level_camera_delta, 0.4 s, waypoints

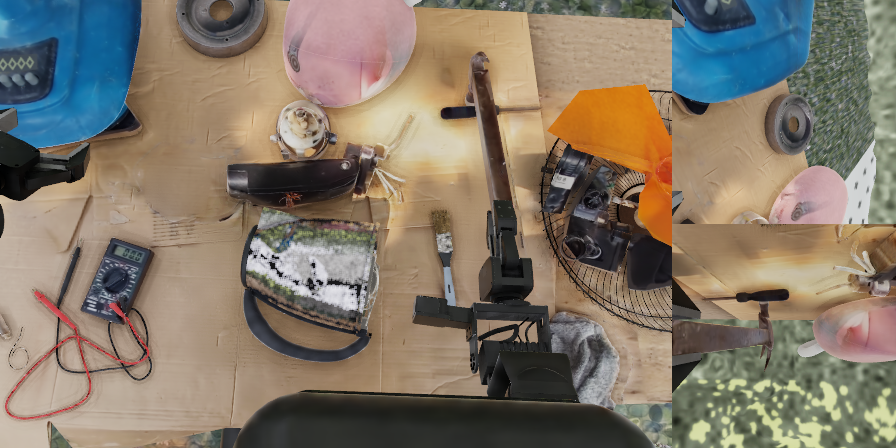R 235 848 218, 4 18 98, 0 -98 18, 26. L -375 774 320, 34 60 73, 90 0 -43, 107. Camera 971, 0 97 23, 100 0 0

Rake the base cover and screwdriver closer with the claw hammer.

R502501455500501500474
